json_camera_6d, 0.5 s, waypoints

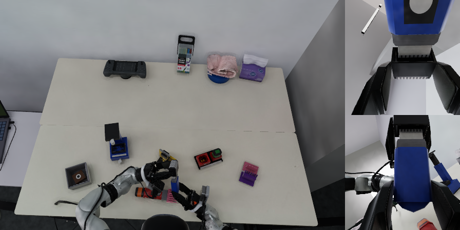R 11 266 941, -74 -64 -21, 19 -49 85, 40. L -4 185 899, 91 -25 -33, 18 -49 86, 45. Camera 1099, 1 -47 -88
{"right": {"position": [0.011, 0.266, 0.941], "rotation": [0.647, -0.591, -0.482, 0.188, -0.489, 0.852], "gripper": 0.040}, "left": {"position": [-0.004, 0.185, 0.899], "rotation": [0.372, 0.838, 0.400, 0.178, -0.487, 0.855], "gripper": 0.045}}

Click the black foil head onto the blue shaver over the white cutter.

{"right": {"position": [0.011, 0.266, 0.941], "rotation": [0.646, -0.593, -0.481, 0.187, -0.488, 0.853], "gripper": 0.000}, "left": {"position": [-0.003, 0.197, 0.906], "rotation": [0.376, 0.839, 0.392, 0.178, -0.481, 0.859], "gripper": 0.000}}
